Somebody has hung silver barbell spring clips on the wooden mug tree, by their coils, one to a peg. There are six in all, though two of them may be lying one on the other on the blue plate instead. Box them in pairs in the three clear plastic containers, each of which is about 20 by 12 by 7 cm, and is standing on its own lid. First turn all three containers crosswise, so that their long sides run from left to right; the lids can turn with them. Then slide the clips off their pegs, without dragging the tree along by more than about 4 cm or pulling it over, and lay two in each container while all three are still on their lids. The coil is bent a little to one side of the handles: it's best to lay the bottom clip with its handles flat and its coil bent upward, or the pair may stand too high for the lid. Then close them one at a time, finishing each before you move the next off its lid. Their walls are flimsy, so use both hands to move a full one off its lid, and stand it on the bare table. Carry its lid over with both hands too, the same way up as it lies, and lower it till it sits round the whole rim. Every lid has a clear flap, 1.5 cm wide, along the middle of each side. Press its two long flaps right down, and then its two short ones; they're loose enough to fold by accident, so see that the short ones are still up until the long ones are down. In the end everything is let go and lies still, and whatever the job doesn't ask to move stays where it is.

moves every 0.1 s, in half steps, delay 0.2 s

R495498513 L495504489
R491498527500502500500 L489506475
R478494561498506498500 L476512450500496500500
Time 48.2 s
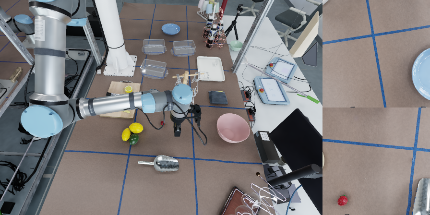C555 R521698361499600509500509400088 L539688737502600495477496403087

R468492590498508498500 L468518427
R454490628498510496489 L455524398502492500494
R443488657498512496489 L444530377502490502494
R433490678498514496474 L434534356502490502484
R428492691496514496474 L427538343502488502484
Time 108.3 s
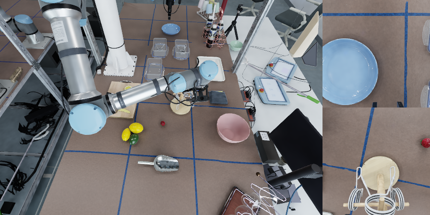C555 R544688414494591541401499487087 L522702656500600500494500400031

R492572533
R494552523500500500460
R496536515500500500460
R497522508500500500460
R496514504
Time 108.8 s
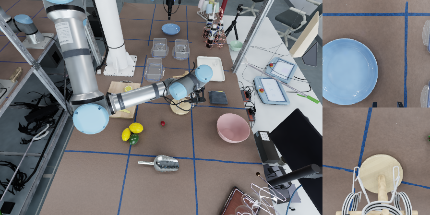C555 R543698419494591541401499487087 L522702656500600500494500400031

R496508500500500500469
R498506500500500500483
R498506498498500502485
R498506498498500502485
R498506498498500502485
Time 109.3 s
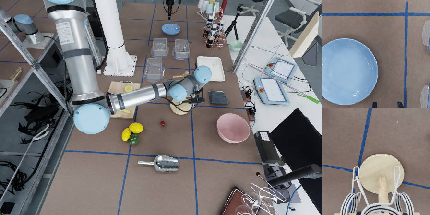C555 R543699420494591541401500487059 L522702656500600500494500400031

R498504498
R498504498
R498504498
R498504498
R498504498
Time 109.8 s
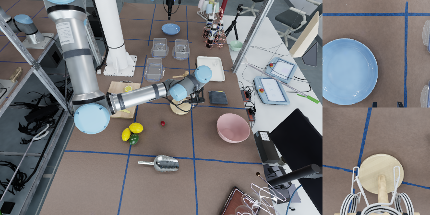C555 R543699420494591541401499487059 L522702656500600500494500400031

R498504498
R498504498
R498504498
R499494492
R500484486
R502480464
R506480443
R510482422
R512486406
R501488403502496496490
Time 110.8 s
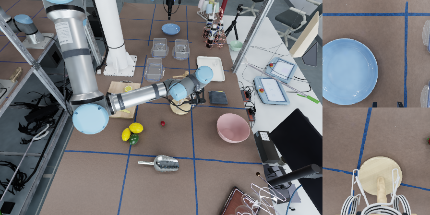C555 R543697415493591540401499487059 L522702656500600500494500400031

R492484408503492494490
R461474422508480483490
R435464435511468475490
R401452457516452460490
R375442475518438448490
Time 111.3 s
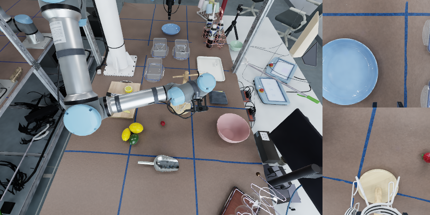C555 R542695402495591542402503482059 L522702656500600500494500400031

R361442513518426440490
R354444544517420432490
R359452592514414428490
R363462630512412426490
R379474664508414429490
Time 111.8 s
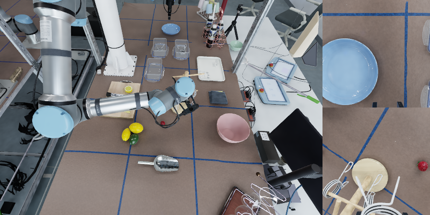C555 R523687402505587550419533451059 L522702656500600500494500400031

R392484687505418431490
R408492705503422435490
R421498714501428439490
R434504721500432444490
R444510723498436446490
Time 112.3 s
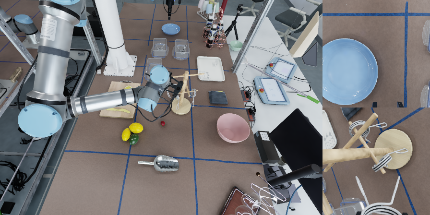C555 R507685428512582556463556426059 L522702656500600500494500400031

R452514727497438450490
R459518728495440452490
R465522729493442454490
R469524729493444456490
R475528730491444457490
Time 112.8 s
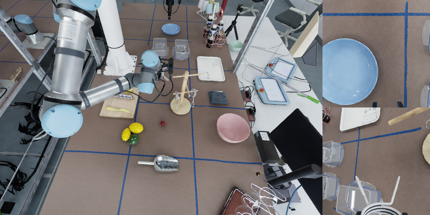C555 R499687462515580559505559419059 L522702656500600500494500400031

R477530730491446459490
R481532729490446461490
R483532729490446461490
R487536729490446463490
R491538728488446463490
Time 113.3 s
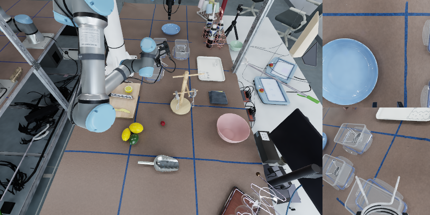C555 R496692496515579560540550423059 L522702656500600500494500400031

R495540728488444463490
R497540728486444463490
R499542727486442465490
R501542727486440465490
R505544727484438466490
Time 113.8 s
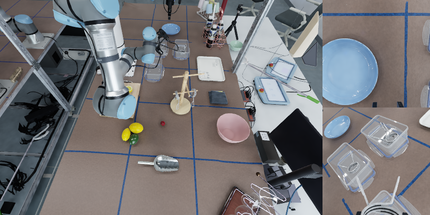C555 R496698531513580559569535436059 L522702656500600500494500400031

R507546727484434466490
R510548724482430466490
R512550722482426466490
R514546704482426468490
R514544686483426470490
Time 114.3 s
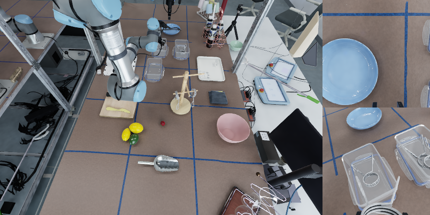C555 R497705561509582556589518458059 L522702656500600500494500400031

R512536648485436475490
R510528614488446481490
R506518574493464489490
R505510544495478492490
R503504524498488496490
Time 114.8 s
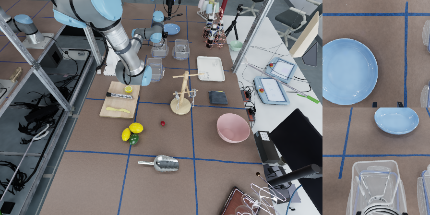C555 R499711587503586551600502491059 L522702656500600500494500400031

R501502512498494498490
R501500506
hold
hold
hold
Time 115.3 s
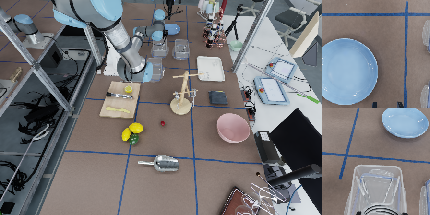C555 R499712591501587550600500498059 L522702656500600500494500400031

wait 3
R500514498502502500490
R500528496502506500490
R499552494502506500490
R499574494500506500490
R497588494
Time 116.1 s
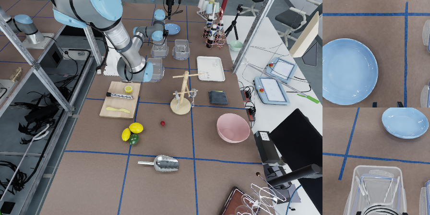C555 R500713591501587550600500498059 L522702656500600500494500400031

R498596496
R496600496
R496602496
R495594489
R496586482
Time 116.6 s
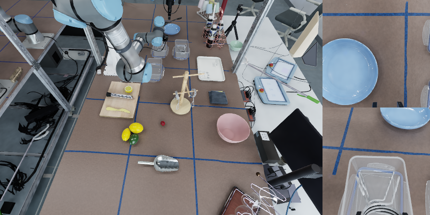C555 R500726591502587550600500496059 L522702656500600500494500400031

R496572478
R495562476
R496546482500500500514
R496534484498500502509
R495522490498500502509
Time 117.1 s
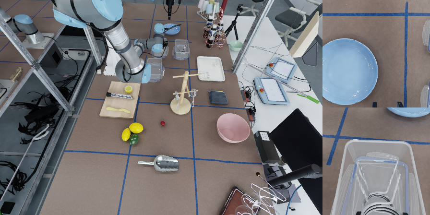C555 R500737588503586550600500496060 L522702656500600500494500400031

R495514492498500502509
R495510494500500500505
R498506496
R498506496
R498504498
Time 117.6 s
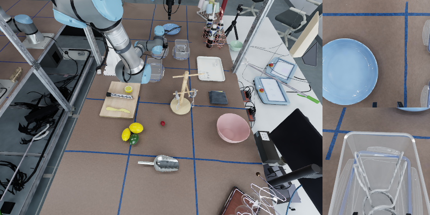C555 R500739587502587550600500496068 L522702656500600500494500400031

hold
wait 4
R499486494
R501472488
R499440474
R500414460
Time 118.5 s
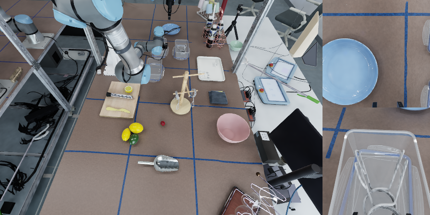C555 R499739587502587550600500496068 L522702656500600500494500400031

R502406445498498498500
R503406437497496494500
R506426423493488487500
R508446411490482479500
R513460378484472468500
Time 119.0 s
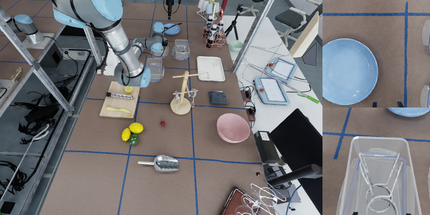C555 R499727580503587549600499497068 L522702656500600500494500400031

R516466349479464458500
R521468321474454450505
R523468302472448445505
R525468290468444443509
R527468284465444441509
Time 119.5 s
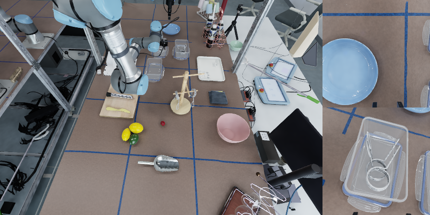C555 R501722559512590542597480515068 L522702656500600500494500400031

R528468280463442442509
R528468278463442442508
R528466278462442444509
R528466278460442444508
R528464278458442446507
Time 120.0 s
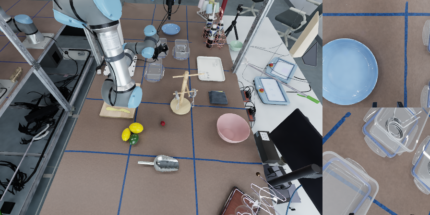C555 R504718526529590532577459548080 L522702656500600500494500400031

R528464280456442446507
R528464280454444449500
R528464280454444449500
R526464280452446449500
R526464280450446449500
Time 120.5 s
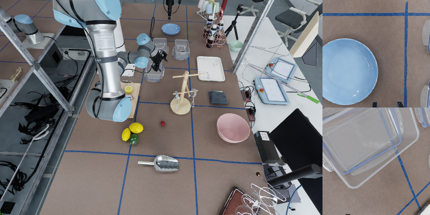C555 R508714493545586523546455577087 L522702656500600500494500400031

R526464280448446449500
R524464280448448451500
R522464280446448452500
R520462282444450452500
R518466299449456455500
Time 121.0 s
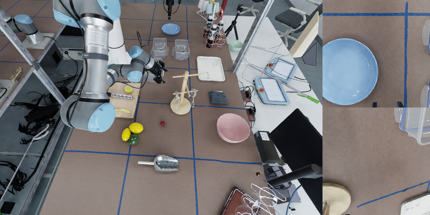C555 R512710463560578517515468594087 L522702656500600500494500400031

R516470315451460459500
R512476354460470468500
R510480386469476475500
R506486427480486484500
R503492455489492489500
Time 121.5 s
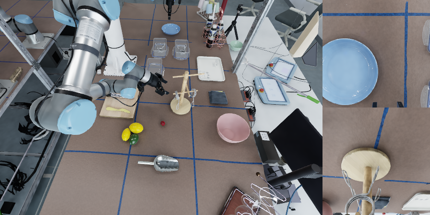C555 R514705433574566513487495599087 L522702656500600500494500400031

R501496476493496495500
R501498488
R499500494
hold
hold
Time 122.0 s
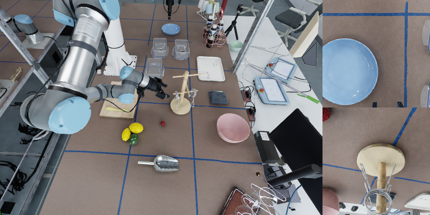C555 R515704427576564512483501599087 L522702656500600500494500400031

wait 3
R514508502
R529518505
R551534508502502500500
R570546510
R578554512
R580556513
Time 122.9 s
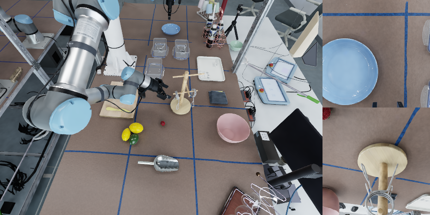C555 R519707427576564512483501599087 L522702656500600500494500400031

R572552514
R564546513
R545532509502500500460
R529520507502500500460
R517510504502500500460
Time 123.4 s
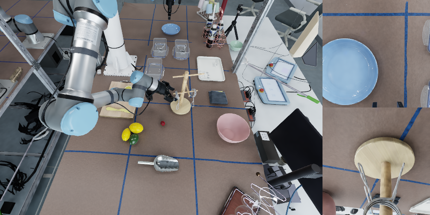C555 R529715429576564512484501599087 L522702656500600500494500400031

R508504503
R506502503502500500469
R504500504502500500483
R502500502500500500485
R502500502500500500485
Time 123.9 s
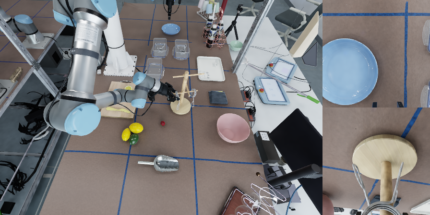C555 R531717429576564513484500599060 L522702656500600500494500400031

R500500500500500500485
hold
R494490499
R488478497
R465476494
R445478492
R424484488
R408488486
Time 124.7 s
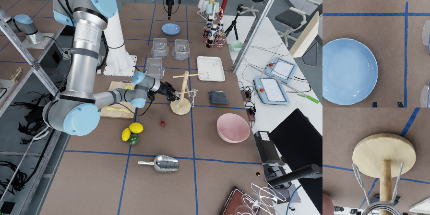C555 R530715429576564513484500599060 L522702656500600500494500400031

R411488496502504504490
R420488503507508505490
R433482529513518513490
R445478552520528520490
R446470592532544533490
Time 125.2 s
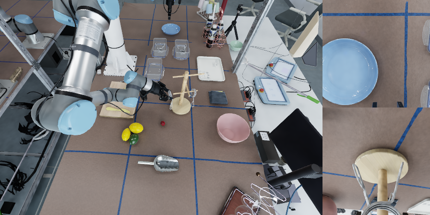C555 R517713429575565512486498599060 L522702656500600500494500400031

R445462625541558542490
R441460657548574549490
R437458680554584554490
R435464692554592556490
R433470700557596558490
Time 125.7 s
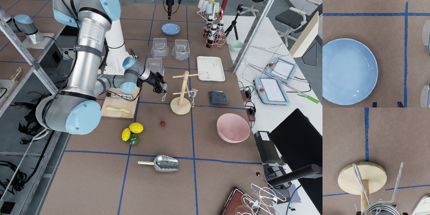C555 R509709446564577506516479596060 L522702656500600500494500400031

R434478704555598560490
R436486708555600560490
R438500710553602561490
R441510712551602561490
R444528709547600563490
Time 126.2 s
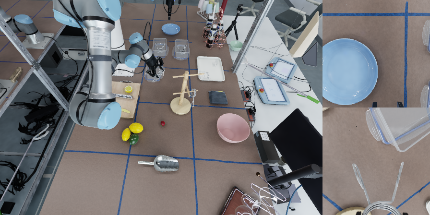C555 R499706477539592506567467566060 L522702656500600500494500400031

R446540707545598565490
R452548688541590562490
R458552670539580558490
R468546632529564547490
R475540601522548538490
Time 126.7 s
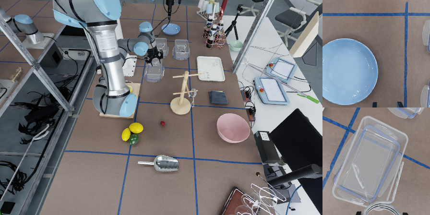C555 R492711504515598514596482522060 L522702656500600500494500400031

R485528564515532525490
R490516537510518515490
R496508521505510508490
R497504510502504504490
R498502504
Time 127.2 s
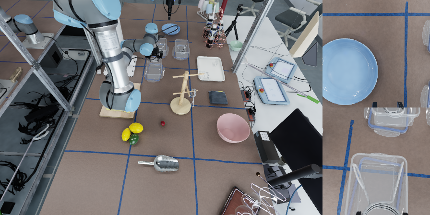C555 R488717519501597524600499496060 L522702656500600500494500400031

hold
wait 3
R500516502500504500490
R501530506500506500490
R501556506500506500490
R498578504
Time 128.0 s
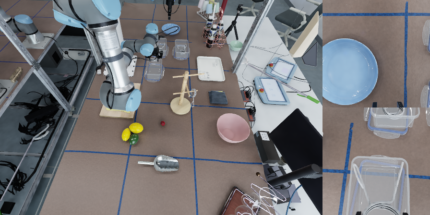C555 R488718520501597524600500495060 L522702656500600500494500400031

R498592502
R498602500
R498602496
R497598492
R497586488
